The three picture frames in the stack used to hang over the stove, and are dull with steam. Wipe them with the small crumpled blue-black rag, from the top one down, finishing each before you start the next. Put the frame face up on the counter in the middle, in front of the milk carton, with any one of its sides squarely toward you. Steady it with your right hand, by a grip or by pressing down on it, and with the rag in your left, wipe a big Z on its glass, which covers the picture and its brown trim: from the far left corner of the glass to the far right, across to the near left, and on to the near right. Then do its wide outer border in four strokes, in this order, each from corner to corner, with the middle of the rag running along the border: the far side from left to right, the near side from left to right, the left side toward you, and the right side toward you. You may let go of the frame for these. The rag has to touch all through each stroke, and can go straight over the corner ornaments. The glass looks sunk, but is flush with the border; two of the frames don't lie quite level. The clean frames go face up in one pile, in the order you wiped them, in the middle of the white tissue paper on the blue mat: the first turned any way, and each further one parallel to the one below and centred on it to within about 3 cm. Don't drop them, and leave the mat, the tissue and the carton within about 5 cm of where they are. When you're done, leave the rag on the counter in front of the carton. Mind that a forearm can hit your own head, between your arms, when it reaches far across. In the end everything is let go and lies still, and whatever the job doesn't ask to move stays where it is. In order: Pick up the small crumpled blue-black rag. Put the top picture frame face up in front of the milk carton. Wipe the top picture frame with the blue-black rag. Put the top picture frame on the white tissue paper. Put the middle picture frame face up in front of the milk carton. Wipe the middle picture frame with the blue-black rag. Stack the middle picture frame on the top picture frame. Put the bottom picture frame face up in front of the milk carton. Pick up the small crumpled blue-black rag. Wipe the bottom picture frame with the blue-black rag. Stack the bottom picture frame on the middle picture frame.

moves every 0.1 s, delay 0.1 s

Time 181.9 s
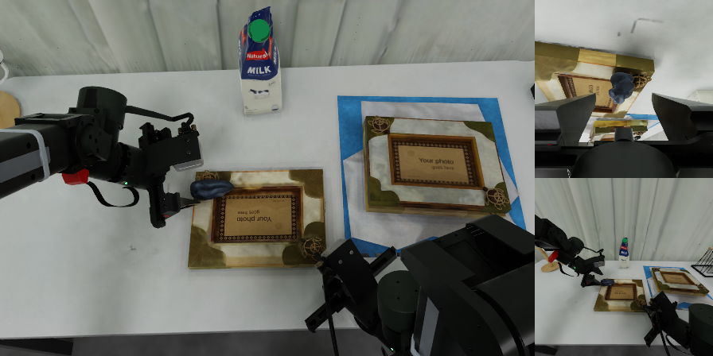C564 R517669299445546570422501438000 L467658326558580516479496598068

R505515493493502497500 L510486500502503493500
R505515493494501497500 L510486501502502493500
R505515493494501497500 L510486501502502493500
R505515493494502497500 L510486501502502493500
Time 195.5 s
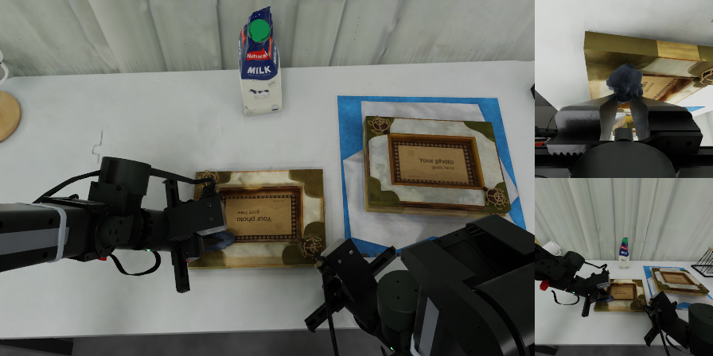C564 R517669299445546570422501438000 L478664305564574518481493598013

R506515492494502497500 L533517488496501504490
R506515492494502496500 L537517487496501504490
R506515493493502496500 L534517485494500505490
R506515493493502496500 L534517484494500505490
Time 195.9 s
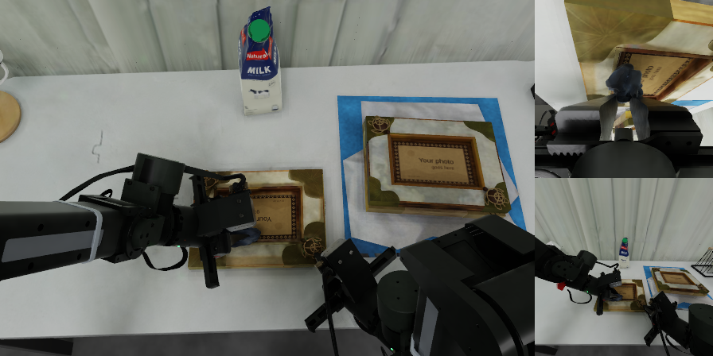C564 R517669299445546570422501438000 L490664306565573519481492598013

R506515492493502497500 L534517483494500505490
R506515492494502497500 L533518483494500505490
R506515492494501497500 L534518484493500505490
R505515493494501497500 L533518484494500505490
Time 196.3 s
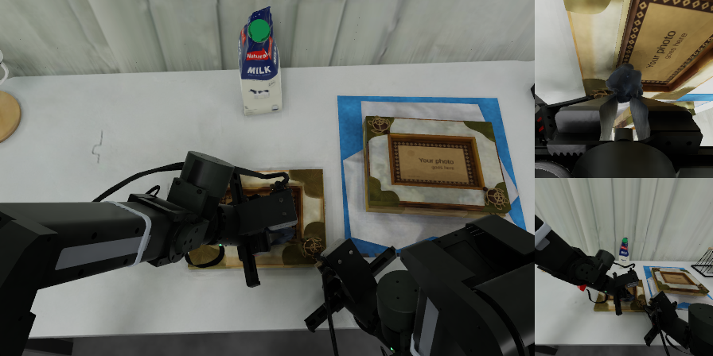C564 R517669299445546570422501438000 L507664307565574519481492598013

R505515492493501497500 L523518484494500505490
R505514492493502497500 L514518484494500505490
R505514492493502497500 L504506487495500504490
R505514492494501496500 L499494490497500502490
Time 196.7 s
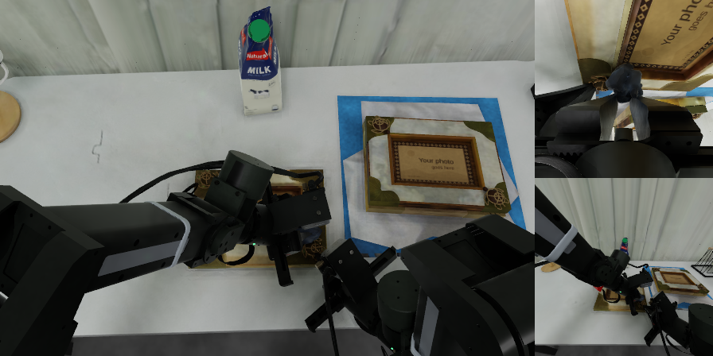C564 R517669299445546570422501438000 L514664307563575519480492598013

R505514492494501497500 L484492499496501501490
R505514492494501497500 L473491515
R505514493494501497500 L470493520
R505515493494502497500 L471496518
